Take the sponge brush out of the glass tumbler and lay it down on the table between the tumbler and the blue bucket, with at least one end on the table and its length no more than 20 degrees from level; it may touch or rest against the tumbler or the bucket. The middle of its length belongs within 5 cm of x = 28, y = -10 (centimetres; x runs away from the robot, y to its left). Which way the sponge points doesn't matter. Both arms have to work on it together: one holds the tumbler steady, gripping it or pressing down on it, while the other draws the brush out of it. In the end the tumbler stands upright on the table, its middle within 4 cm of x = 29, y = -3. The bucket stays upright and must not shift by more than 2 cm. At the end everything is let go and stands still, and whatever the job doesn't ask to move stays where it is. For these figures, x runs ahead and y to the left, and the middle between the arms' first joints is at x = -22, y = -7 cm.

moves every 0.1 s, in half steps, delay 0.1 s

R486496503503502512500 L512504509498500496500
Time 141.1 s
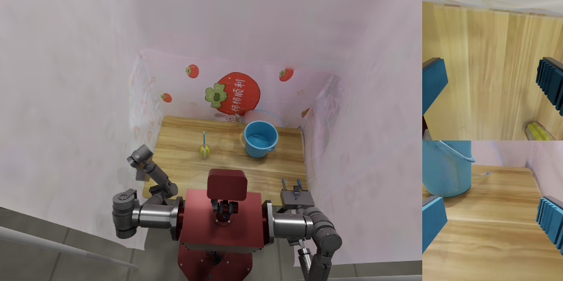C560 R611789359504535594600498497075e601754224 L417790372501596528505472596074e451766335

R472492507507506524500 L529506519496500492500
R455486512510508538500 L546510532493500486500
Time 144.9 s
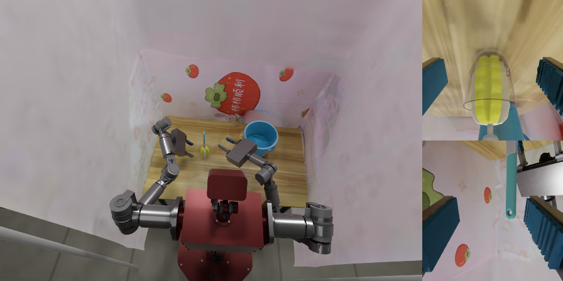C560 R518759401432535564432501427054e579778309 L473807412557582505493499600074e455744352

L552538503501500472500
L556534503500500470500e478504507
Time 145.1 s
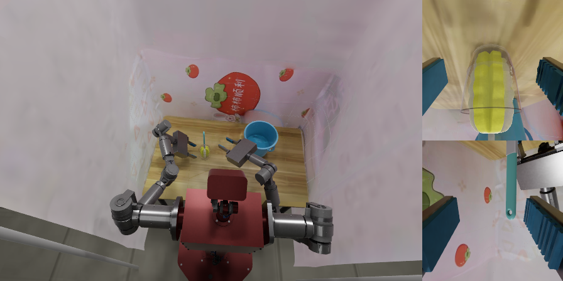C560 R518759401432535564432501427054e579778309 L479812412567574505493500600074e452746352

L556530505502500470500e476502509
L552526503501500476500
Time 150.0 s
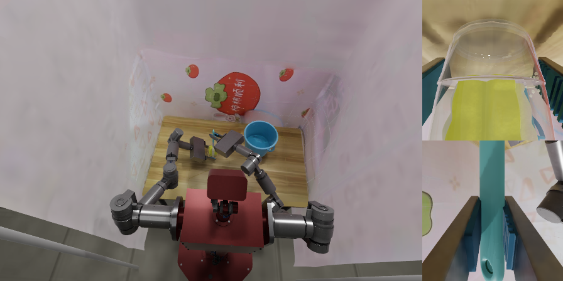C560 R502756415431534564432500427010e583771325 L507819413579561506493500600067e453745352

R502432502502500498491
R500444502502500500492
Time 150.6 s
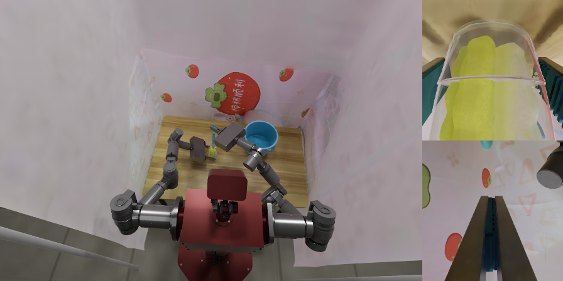C560 R502743415431533564432500427000e586764335 L507819413579561506493500600067e453745352

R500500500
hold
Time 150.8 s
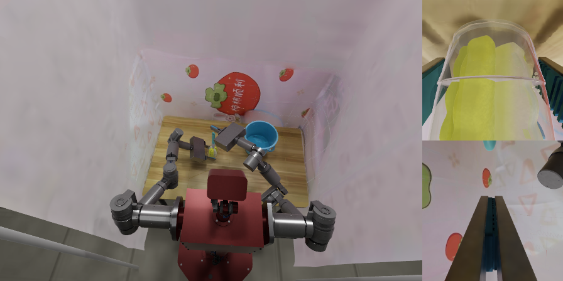C560 R502743415431533564432500427000e587764335 L507819413579561506493500600067e453745352

hold
R500500500500500500540
R500500500500500500540
R500500500500500500539
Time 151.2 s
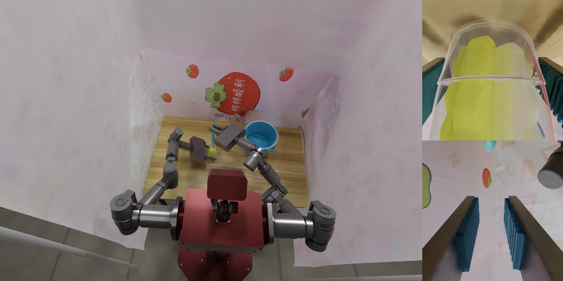C560 R502743415431533564432500427040e587764335 L506819413579561506493500600067e453745352

R500500500500500500520
R500500500500500500504
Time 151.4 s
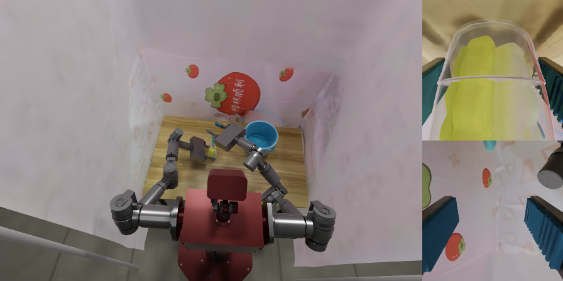C560 R502743415431533564432500427059e587764335 L507819413579561506493500600067e453745352

hold
hold
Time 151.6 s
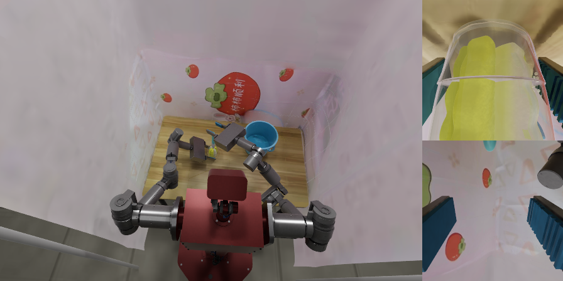C560 R502743415431533564432500427059e587764335 L507819413579561506493500600067e453745352

hold
R513494487
R529490474
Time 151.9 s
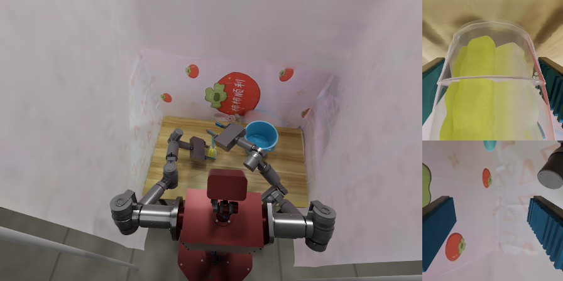C560 R503742414431534564432501427059e587764335 L507819413579561506493500600067e453745352

R548496457e552512497
R561504443e565520489
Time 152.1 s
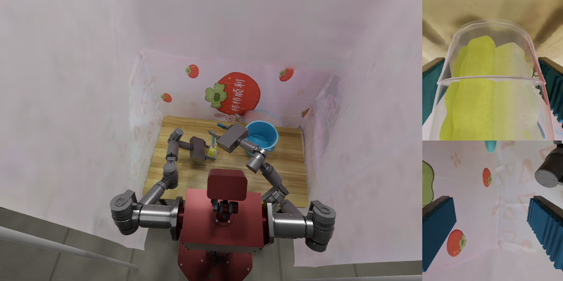C560 R507741411431533564432501427059e590765335 L507819413579561506493500600067e453745352

R558534451
R548560457
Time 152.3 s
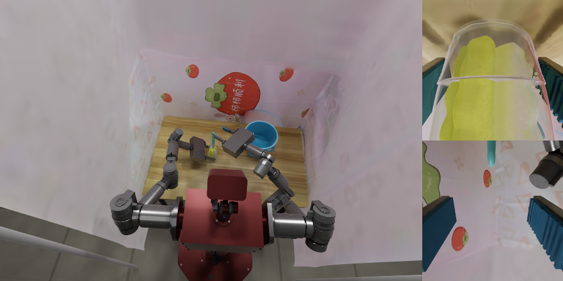C560 R513742405431533564432500427059e597768332 L507819413579561506493500600067e453745352

R531564474
R515558487
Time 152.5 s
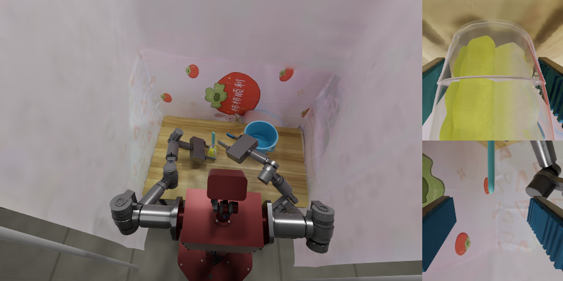C560 R518751400431534564432500427059e602774324 L507819413579561506493500600067e453745352

R508544492
R504532496498500498500
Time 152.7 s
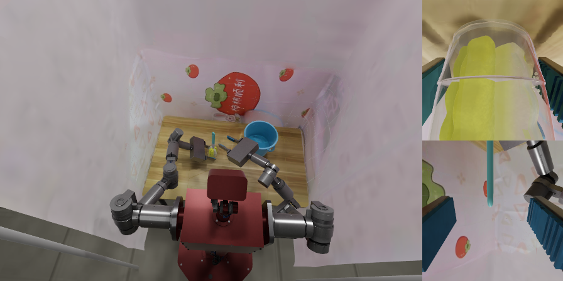C560 R519754399431533564432500427059e603776321 L506819413579561506493500600067e453745352

R500516500
hold
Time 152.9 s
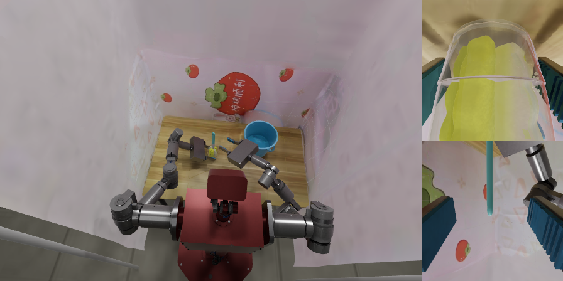C560 R519757399431534564432500427059e604777319 L506819413579561506493500600067e453745352

hold
hold
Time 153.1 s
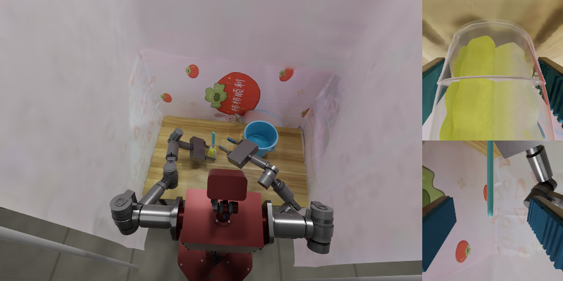C560 R519757399431534564432500427059e604777319 L506819413579561506493500600067e453745352

R490506509
R479512519
R467520530
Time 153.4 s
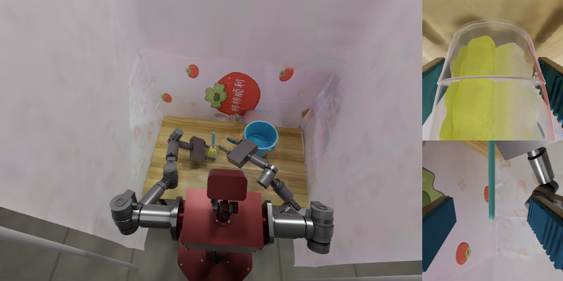C560 R518759401431535564432500427059e603777319 L506819413579561506493500600067e453745352

R460522538
R458522538
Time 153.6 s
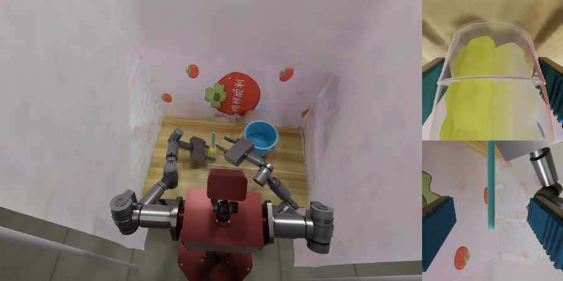C560 R514761404431535564432500427059e601776320 L506819413579561506493500600067e453745352

R460522538
R464516534
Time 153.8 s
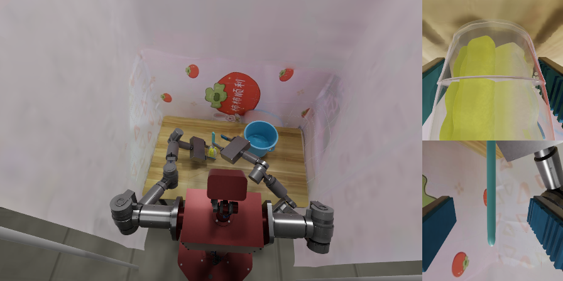C560 R509764409431535564432500427059e598775322 L506819413579561506493500600067e453745352

R467514530
R477510521500500500478e499486520
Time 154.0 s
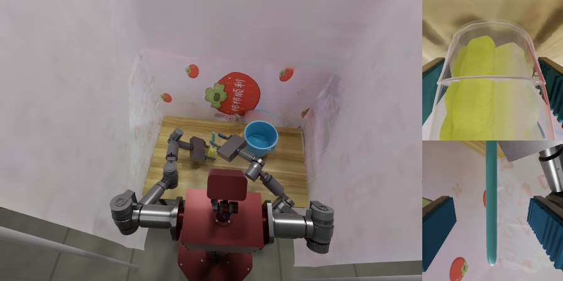C560 R506766412431535564432500427059e596774324 L506819413579561506493500600067e453745352

R483506515500500500478e507488520
R492504508500500500460
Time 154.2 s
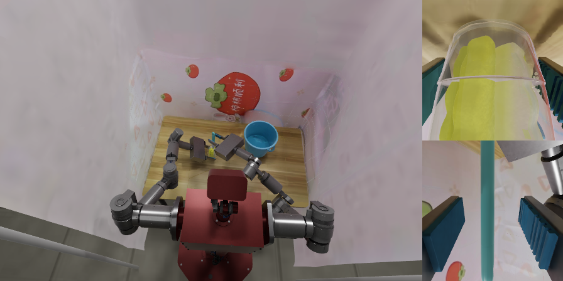C560 R503767414431534564432500426042e595773326 L506819413579561506493500600067e453745352

R498500502500500500460
R500500500500500500485
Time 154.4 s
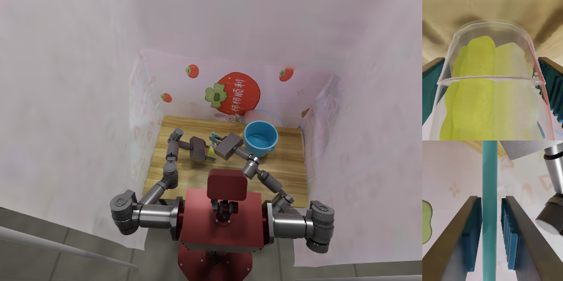C560 R502767415431534564432500427012e595772327 L506819413579561506493500600067e453745352

R500500500500500500493
R500500500500500500493
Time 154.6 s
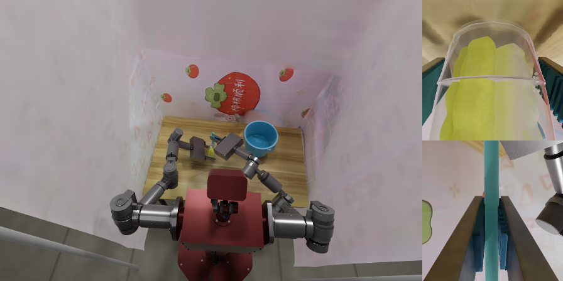C560 R502767415431534564432500427008e595772327 L506819413579561506493500600067e453745352

R500500500500500500493
R500484500
R500470500
R500452500
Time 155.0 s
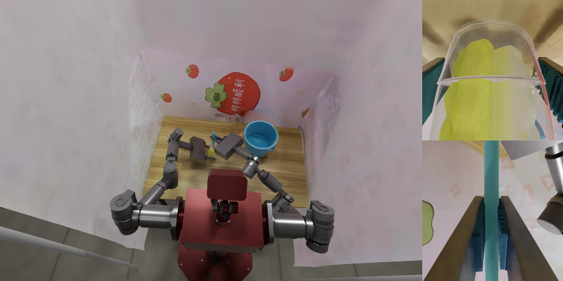C560 R503765415432535564432500427008e595771329 L507819413579561506493500600067e453745352

R500436500
R500430500
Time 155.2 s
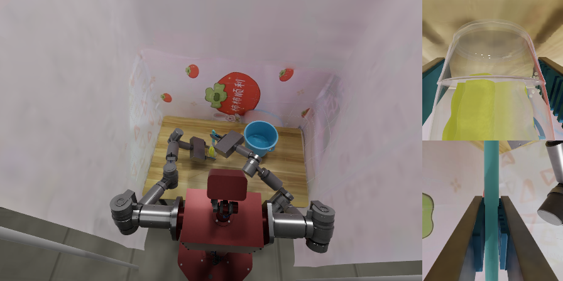C560 R503760415432535564432500427008e595769331 L507819413579561506493500600067e453745352

R500430500e506462544
R500442500e510462540
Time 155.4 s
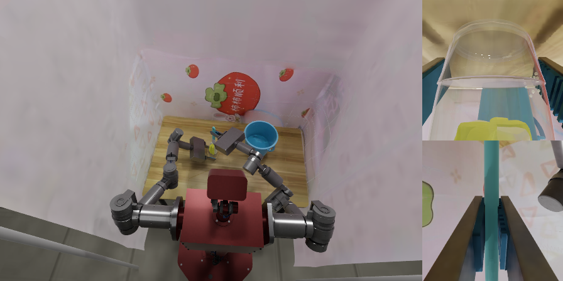C560 R503752415432535564432500427008e594766335 L507819413579561506493500600067e453745352

R500456502
R500476502
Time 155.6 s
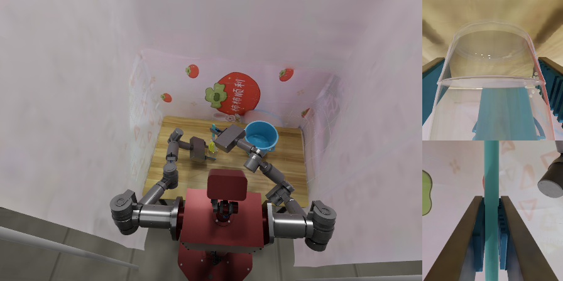C560 R503746415432535564432500427008e595762339 L507819413579561506493500600067e453745352

R500494500
R500500500
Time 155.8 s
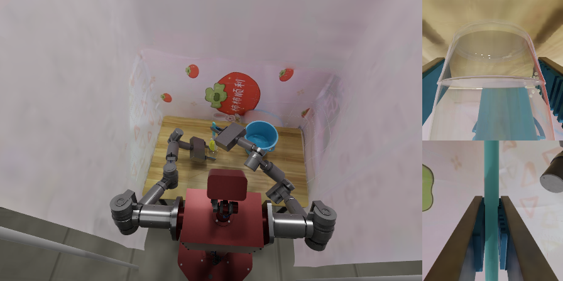C560 R503744416432535564432501427008e595761340 L507819413579561506493500600067e453745352

hold
hold
R498498496506494496493 L500500500500500500514
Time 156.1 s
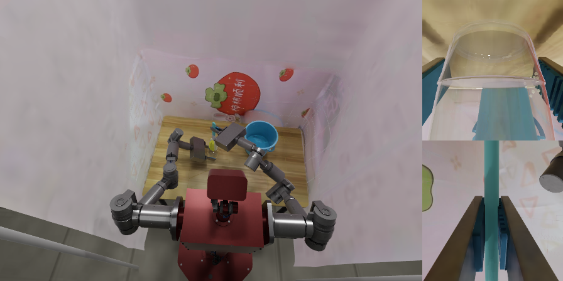C560 R503744416432535564432501427008e595760340 L507819413579561506493500600067e453745352

R496496494510486491493 L500500502500500500508
R496496492515480483493
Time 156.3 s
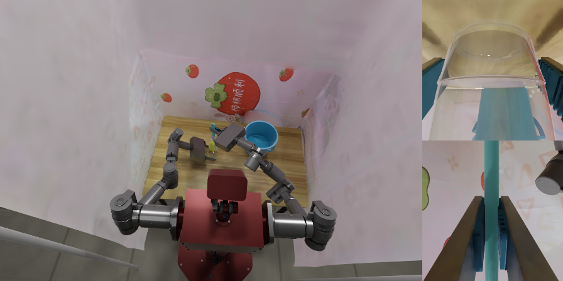C560 R502744414429535561436505423008e597759341 L506819413579561506493500600075e452745352

R495496488521476477493
R497500486523470473493 L486492499
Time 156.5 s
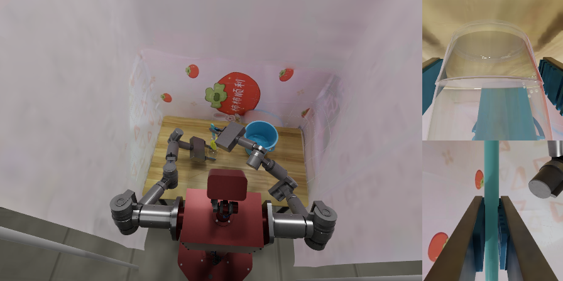C560 R501744413427537558444517419008e600756344 L506819413579561506493500600075e453745352

R499506486525468471493 L472486497
R501514486524470469494e515476515 L456476496499500514500
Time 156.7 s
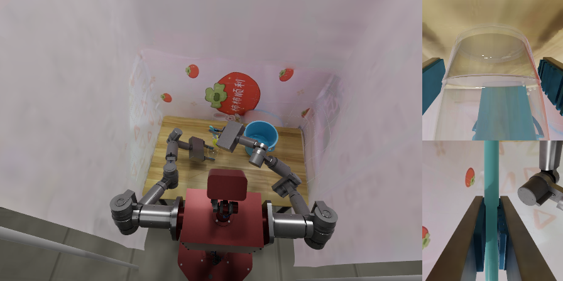C560 R501744411424539553455528415007e602754346 L504818413579561506492500600075e453744352

R503520484524470467494e503482512 L446470495497500526500
R505528482522468467494 L448464495499500528500
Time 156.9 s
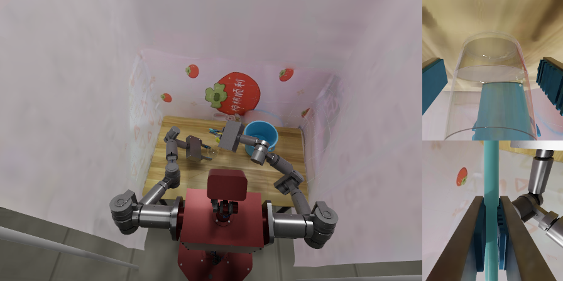C560 R501746409424545546474544414007e605750348 L497814413573568506492500600075e457744350

R507534484522470465494 L446466495500500530500
R511540483522472465494e492492504 L456472496499502526500
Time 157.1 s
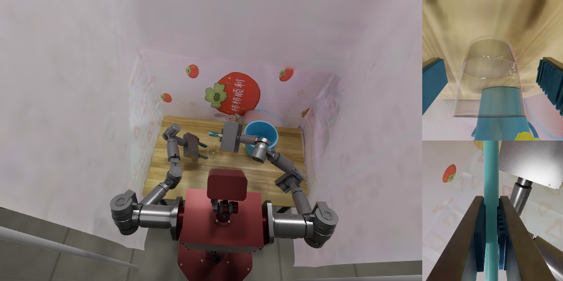C560 R501749408424549542487552416007e605748349 L493811412567574506491500600075e459745348

R513544481522470465494e482504499 L464474498499502522500
R513552479520470465494 L474480497499500518500
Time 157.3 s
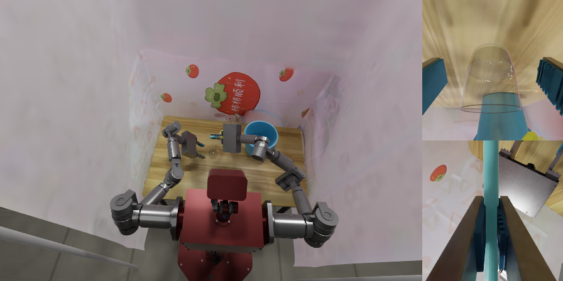C560 R503754406427556539504560420007e605747350 L488808412560580505492500600075e460746348

R515558481520472463494 L482486499499500512500
R519566481520472461494e484508497 L490494501
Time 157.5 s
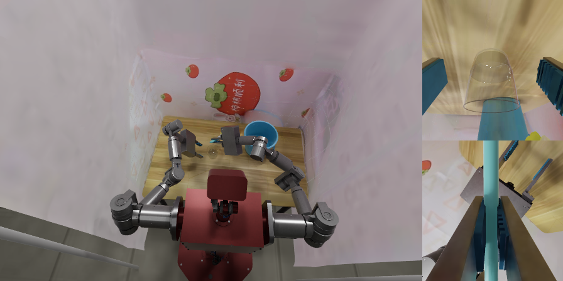C560 R505761403433565535526565429007e603747350 L486805411555583505492500600075e460745348

R521570481520470461494e478518491
R519576477516470463494
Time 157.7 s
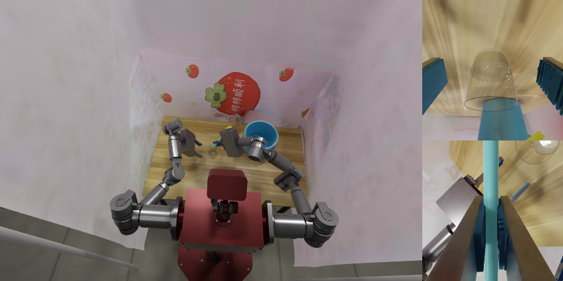C560 R507767402438571534540566436007e602747350 L485805411555584505492500600075e460745348

R523580479516472463494
R529586480518472461494e485524485
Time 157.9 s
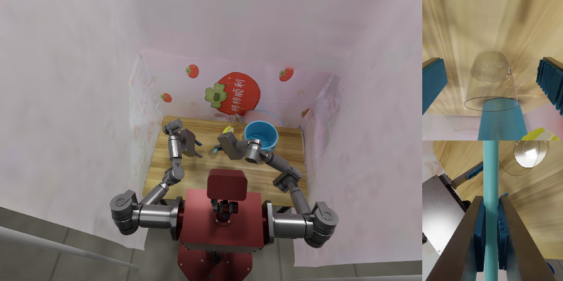C560 R509776399444577532556563446007e601748349 L485805411555584505492500600075e460745348

R529590480518470459494e479532479
R527598477514470461494
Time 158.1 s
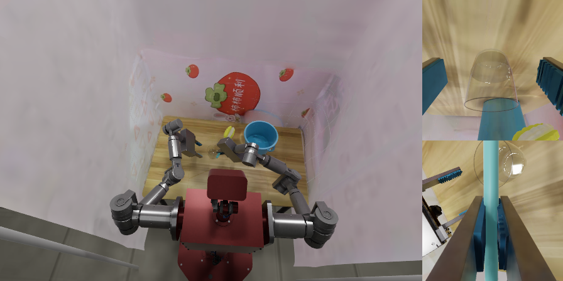C560 R513785397454583532571556458007e600750348 L485805411555584504492500600075e460745348

R531600478514470461494
R531594480512472463494
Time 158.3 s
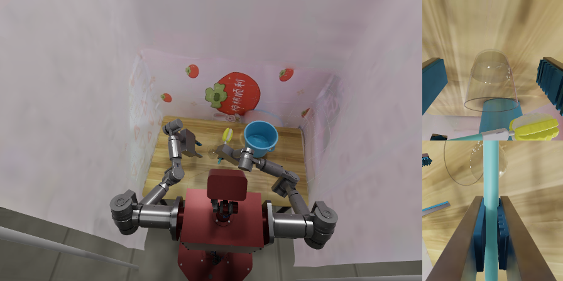C560 R515796394463587531584546470007e598753346 L485805411555584504492500600075e460745348

R531588482510476467494e485532475
R525574485509480474494e485534473
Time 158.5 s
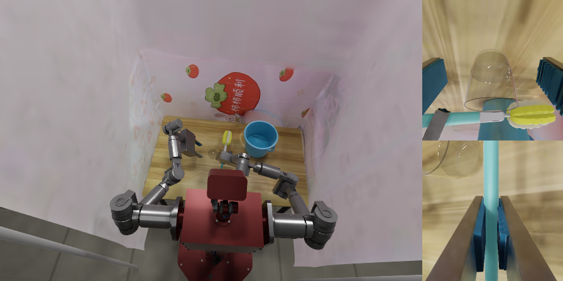C560 R521809393474591533593533484007e597756344 L485805411555584504492500600075e460745348

R517562485505484480494
R514546491503488486494
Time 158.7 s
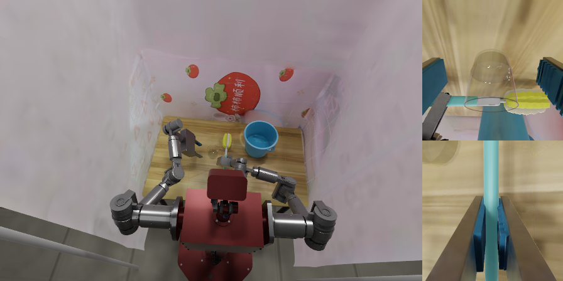C560 R522814391478592533596527489007e597758342 L485805411555584504492500600075e460745348

R512532495503492488494
R508522496502494492494
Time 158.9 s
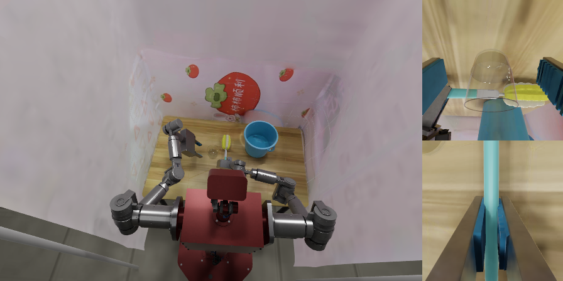C560 R523819390482592533597522493007e596759341 L485805411555584504492500600075e460745348

R504514498502496496494
R502506500
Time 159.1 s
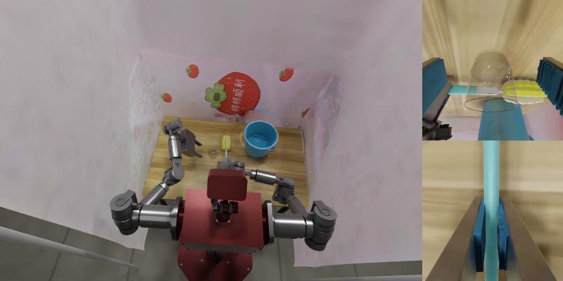C560 R524821390483593534598519495007e596759341 L485805411555584504492500600075e460745348

hold
hold
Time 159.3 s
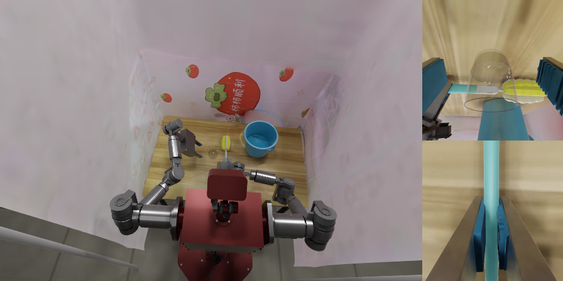C560 R524821390484593534598519496007e596759341 L485805411555584504492500600075e460745348

hold
R500500500500500500529
R500500500500500500529
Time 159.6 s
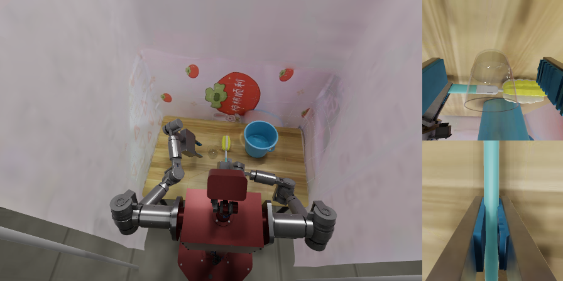C560 R524821390484593534598519496015e596759341 L485805411555584504492500600075e460745348

R500500500500500500512
hold
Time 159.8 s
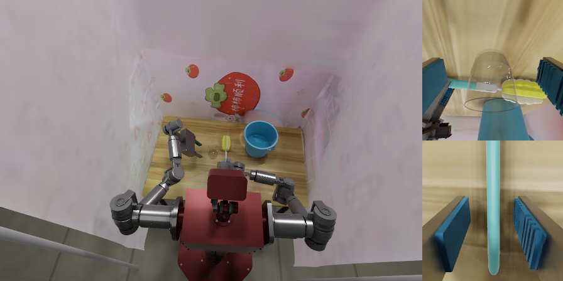C560 R524821390484593534598519496035e596759341 L485805411555584504492500600075e460745348

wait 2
R502486498
R502472496
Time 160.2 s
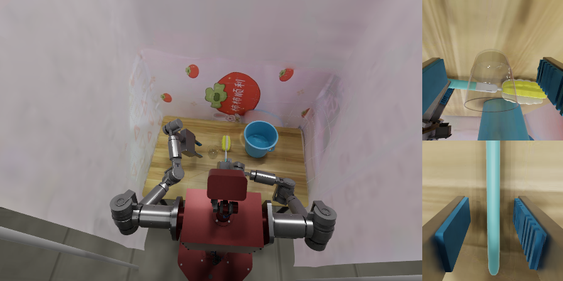C560 R524821390484593534598519496035e596759341 L485805411555584504492500600075e460745348

R504456494
R505444490
